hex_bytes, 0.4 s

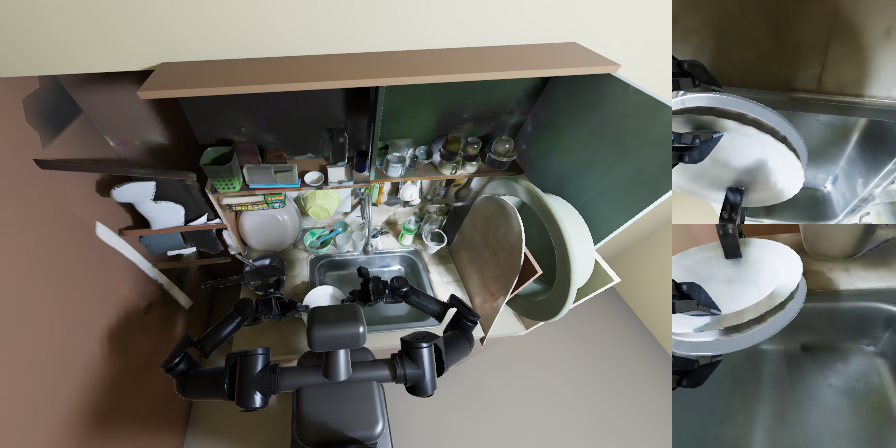R 26 1151 446, -61 79 -5, 79 61 6, 40. L -154 1150 420, 60 79 13, 77 -62 16, 39. Camera 1343, -1 78 63, 100 1 0

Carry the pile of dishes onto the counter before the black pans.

7D67288A1800800800B0A800729757800800800B1F
